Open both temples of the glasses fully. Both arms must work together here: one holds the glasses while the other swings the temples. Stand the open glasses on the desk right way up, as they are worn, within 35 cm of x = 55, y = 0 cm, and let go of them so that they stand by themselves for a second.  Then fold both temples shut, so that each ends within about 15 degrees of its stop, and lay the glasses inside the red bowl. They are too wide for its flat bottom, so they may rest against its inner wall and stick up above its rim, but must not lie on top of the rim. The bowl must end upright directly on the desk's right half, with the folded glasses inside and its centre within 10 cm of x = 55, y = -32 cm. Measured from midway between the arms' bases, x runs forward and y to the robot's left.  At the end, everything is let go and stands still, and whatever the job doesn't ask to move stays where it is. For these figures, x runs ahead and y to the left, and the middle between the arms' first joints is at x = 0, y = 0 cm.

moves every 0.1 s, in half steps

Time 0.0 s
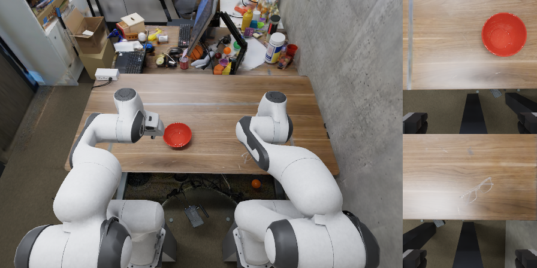C558 R565723379502600497600498500078e563634266 L439718382498600504600503497079e438636264

R504500500499500506500 L527512504497506497500
R511500501501500512500 L553526509496512494500
R515500500501500516500 L579538514493518490500
R511500501501498516500 L570538515493516490500
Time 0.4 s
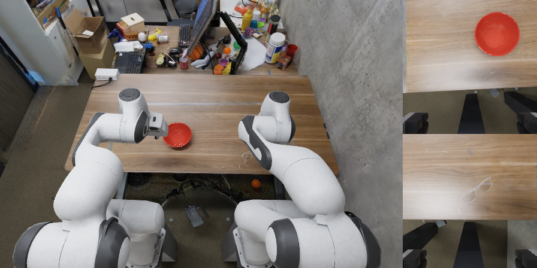C558 R567723379499600497600501499078e563634266 L445719382499600504600501492078e437635265

R511500501501498518500 L574548516492516490500
R509500500502498521500 L577552520490518489500
R511500501501498522500 L588556523489520486500
R506498501501498518500 L570544519490516489500
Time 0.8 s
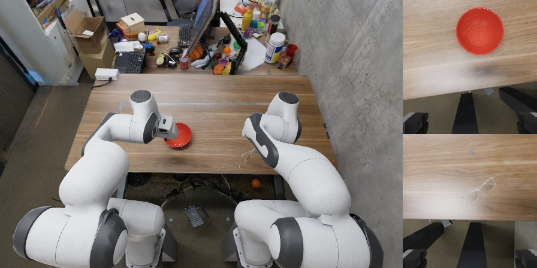C558 R569723379491600498600509498078e565634266 L455724383503600501599497484078e436633271

R506498501501498518500 L573544523490516489500
R506498501500498520500 L579544525490518489500
R509500500501496522500 L589548526489520486500
R506500501500496520500 L571540522490516489500
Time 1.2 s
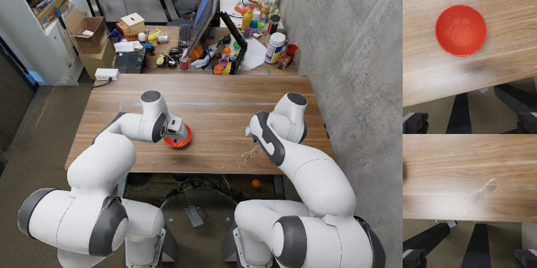C558 R571723379484599499599516498078e566635266 L465729385507600498597493476078e436630279

R506500501500496520500 L575544523490518489500
R506500501500496520500 L579546525490518489500
R506500501498496523500 L591552527489520486500
R504500502498496519500 L573544523490516489500
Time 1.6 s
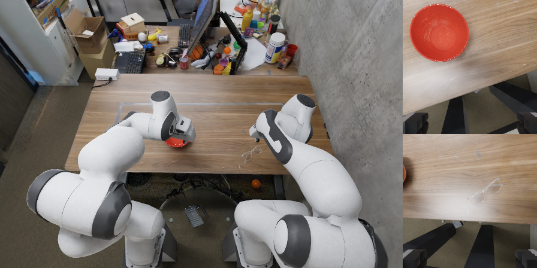C558 R573723379477597500597523499078e567635266 L475734387511599494594488468078e438629288

R505500503498498519500 L577546524490516489460
R505500504497496521500 L580548523490518489460
R506502505496496522500 L592552525491520487460
R505502504498496519500 L574544521492516490482
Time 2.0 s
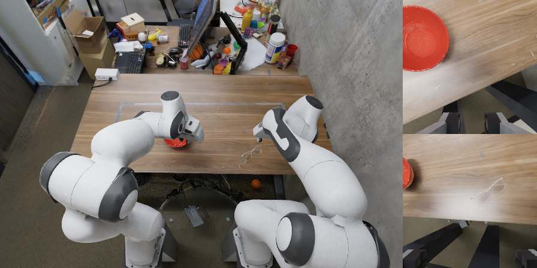C558 R575722378470595501595530499078e569635266 L485738388514598490591483461020e441628298

R506504507498496519500 L578548523490516489500
R506502507497496521500 L580550523490518489500
R506502505498496523500 L589552526489520486500
R504502506498496519500 L573544523492514490500
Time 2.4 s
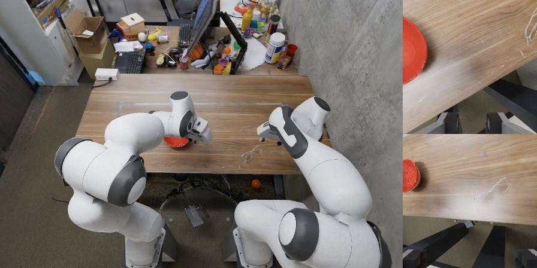C558 R577722378463593501593537499078e570634267 L495743390517597485586478454023e444629307

R506502507498496519500 L578548523492516490500
R506502507497496521500 L582550522491516487500
R507502508498496523500 L593554523491520487500
R506502507498496519500 L575546519492514488500
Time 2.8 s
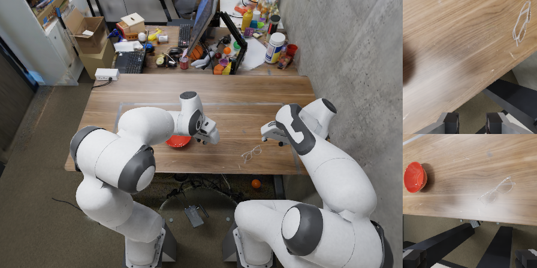C558 R579722378456590501590544498078e571634269 L505748392519596481581473448023e449631316

R503502508498496514500 L579550521492516490500
R498502508499496513500 L582552522491516487500
R497502507499496511500 L593554523491518487500
R497502507498496510500 L575546519492514488500
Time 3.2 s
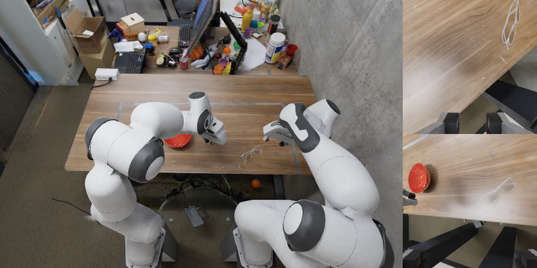C558 R580722378453588501588547498078e572633270 L515753394521595476576469442023e454634324

R495502506498496508500 L579550521490516489500
R495502506498496508500 L583552521491516487500
R494502508499494506500 L594554521489520486500
R495502506499494506500 L576544517490514489500
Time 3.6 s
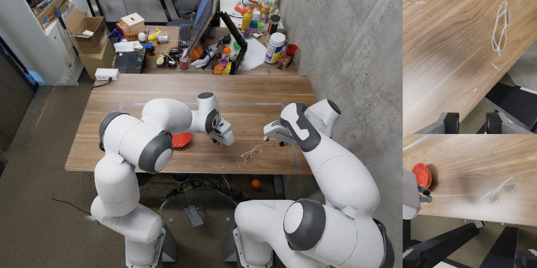C558 R580722379452588501588548499078e572633271 L525758396523593473569465437023e459639332

R495504506497496505500 L580548517488516488500
R497504505 L583548516488516488500
L593552518487520485500
L575542515488514488500
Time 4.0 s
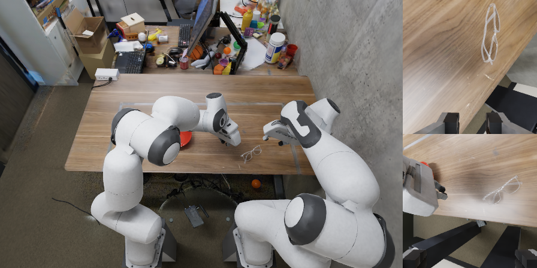C558 R580723380450587499587550500078e573633273 L536763398524592468563460433023e463645340

L579546514488516488500
R499496497 L583550516488518488500
R499496497 L589550517488520488500
R499498497 L575544515490516489500
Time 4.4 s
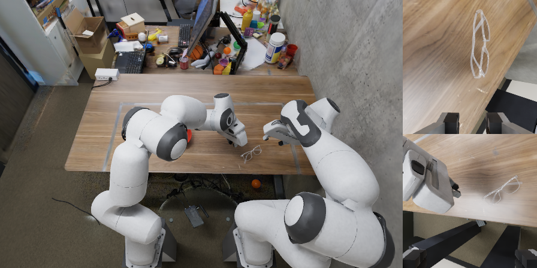C558 R580723380450587499587550500078e573632274 L546767399526589463555455430023e468651346

R499498497 L568544516491514491500
R499498497 L557540515491514491500
R499498497 L551534513493514492500
R499498497 L545530512494512495500
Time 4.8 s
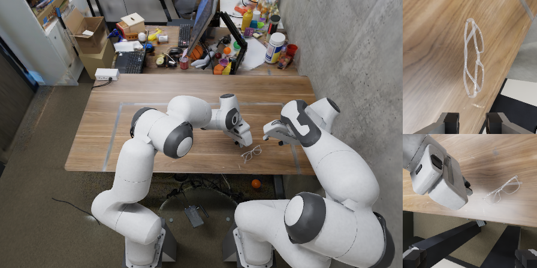C558 R580723380450587499587550500078e573632274 L553771401527587459550451429023e471658351

R499498497 L540528509495510496500
R499498497 L533526509495510496500
R499498497 L528524506496510498500
R499498497 L526524505496510498500
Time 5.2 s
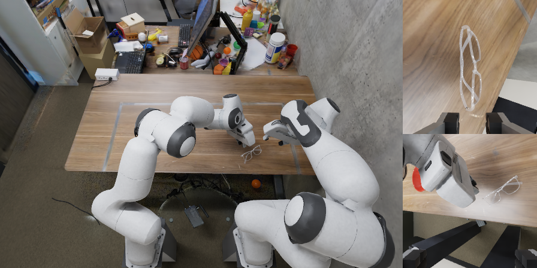C558 R580723380450587499587550500078e573632274 L558773402528586457547449428023e473662353

L523524506496510498500
L523524506496510498500
L517522506498510499500
R499502497 L514520504498508499500
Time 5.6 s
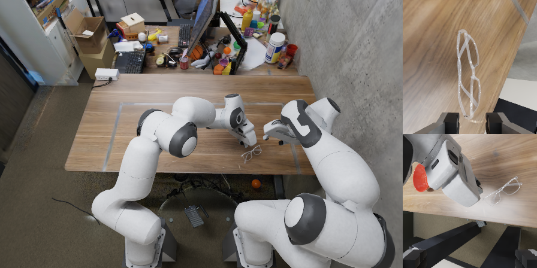C558 R580722380450587500587550500078e573633273 L560774402528585456545447428023e475664355

R500502496 L510518502497506501500
R500502496 L506516501499506502500
L505516503
L504514502
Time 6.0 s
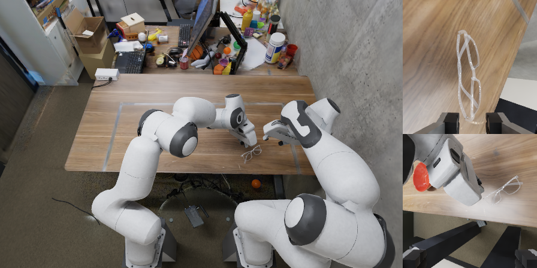C558 R579723379450586499586550500078e573633273 L560774402528585455544447427023e475665355

L505514503
L504510502
L504506502
hold
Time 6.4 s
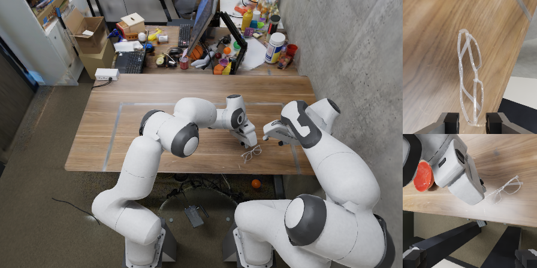C558 R579723379450586500586550500078e573633273 L561776403526585454544447427023e476667356

hold
L498496499
L498496499
L497498497
L497498497
L497498497
L496498498
L496498498
L496498498
L496498498
L496498498
L496498498
L496498498
L496498498
L496498498
L521514497
L546530495
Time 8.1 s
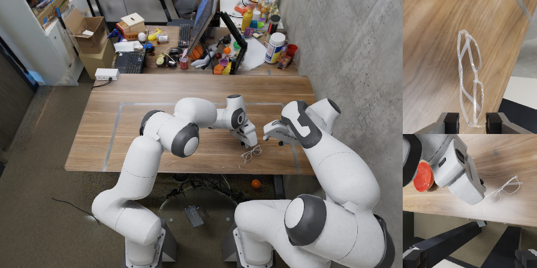C558 R580723379450586500586550500078e573633273 L562776402526585454543447427023e476667356

L553534496
L563550496
L567564498
L557568500
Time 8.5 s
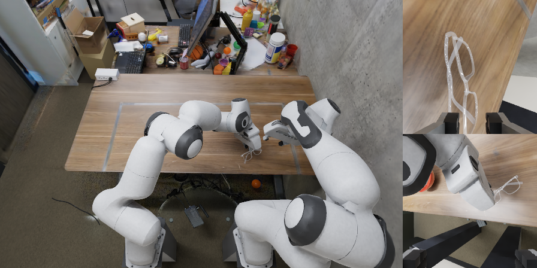C558 R579723379450586500586550500078e573633273 L567780399525585454542447426023e480670356

L547568499
L534554502500494500500
L527538508500494500500
L523524513500494500500
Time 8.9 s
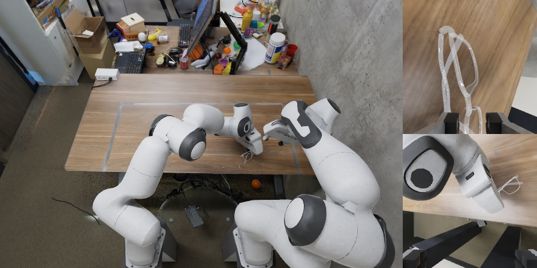C558 R579723379450586500586550500078e573633273 L570787397525585453542447426023e482675357

L522514514501494498500
L520512514501494498500
L519514511
L519514511
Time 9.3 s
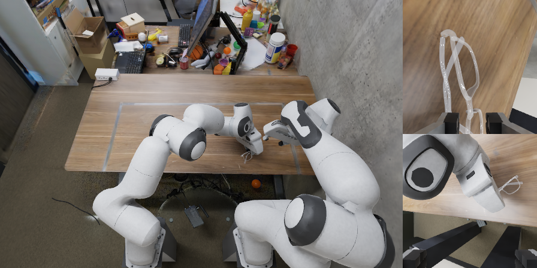C558 R579723379450586500586550500078e573633273 L571787398526585454542447426023e482676357

L517514510
L514512509500496500477
L508508506500498500477
L504504502500500500491
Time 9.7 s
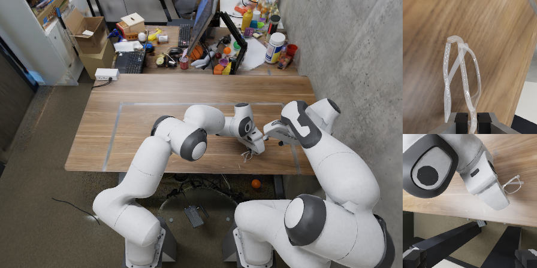C558 R579723379450586500586550500078e573633273 L573788399527585454543447427008e483678358

L498504499502500501493
L496504498501500503493
L496504498501500503493
L496504498
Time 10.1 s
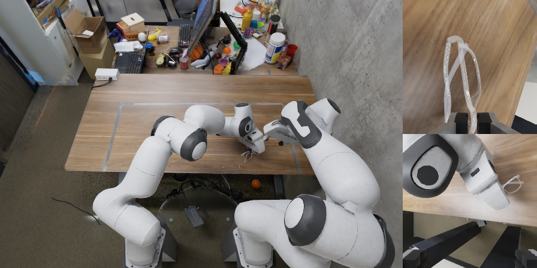C558 R580723379450587499587550500078e573633273 L573788399527585454544447427008e483678358

L496504498
L496504498
L496504498
L496488498
L496472498
L482446501498498499493
L467420505499492497493
L465420504497492497493
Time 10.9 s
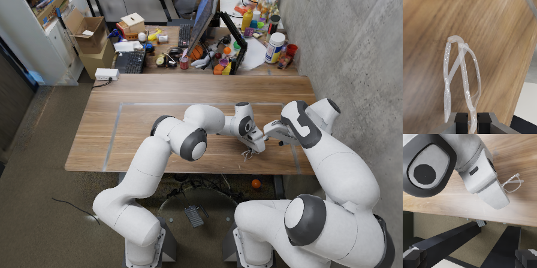C558 R580723379450587499587550500078e573633273 L572786400527585455544448427008e482676358

L444410503495488496493
L428406498492484494493
L417404495489480491493
L431418488491482491493
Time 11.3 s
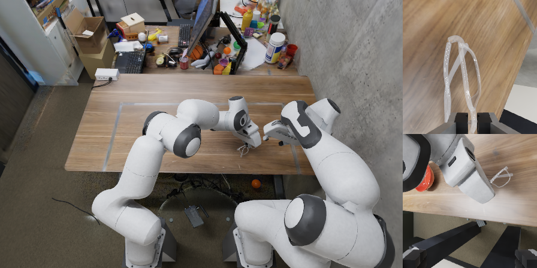C558 R580723379450587499587550500078e573633273 L565777404530585457549447431008e477668356

L427416486492482490493
L428414484492480488493
L423410486491478485493
L433422487493484486493
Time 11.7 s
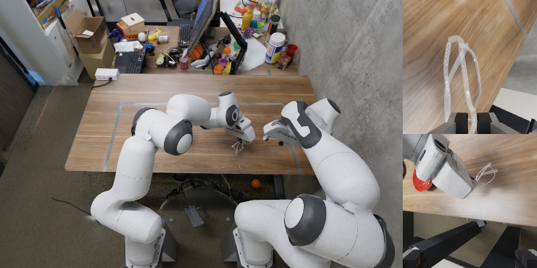C558 R580723379450587499587550500078e573633273 L556769405536583457554444437008e470660354

R490506507 L429420487495484487493
R480512511 L426418488495482487493
R471518515 L423414486493480486493
R473518516 L434424485495484487493
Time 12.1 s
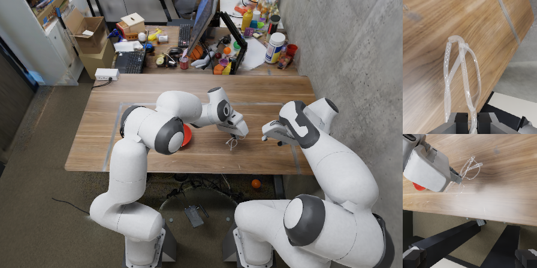C558 R578723379451587498587549500078e573633273 L547762407542581460558441443008e463653351

R455530530502502501461 L431422483495484487493
R436540543504502502461 L427418482493484486493
R419550553503502503477 L422412484493482486493
R430546547 L433424482495486487493
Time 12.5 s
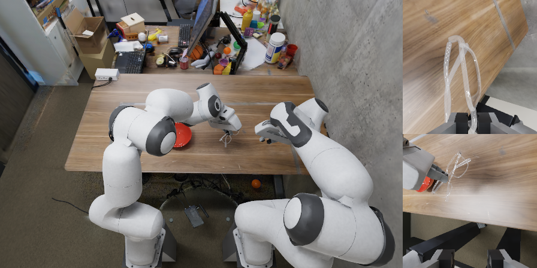C558 R571727382452588499588548501035e573632275 L538754409548579462561439449008e458647346

R430548547500504504511 L429424483495484487493
R430550552500504504500 L427424482494482484493
R421554556502504505500 L420420483494480484493
R434546547 L433430482496484485493
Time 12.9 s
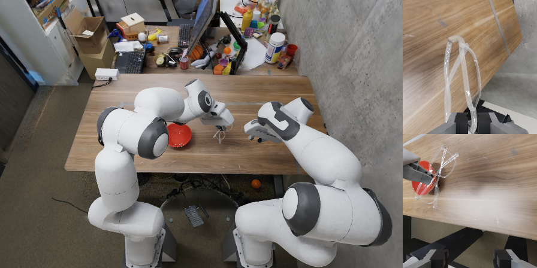C558 R561732387451587499587549501040e573630283 L529746410553577465563436456008e453642340

R433548546 L429428483497484483493
R431550550 L427428482497482483493
R424552555501504503500 L419424485496480480493
R438544549 L431436482497484483493
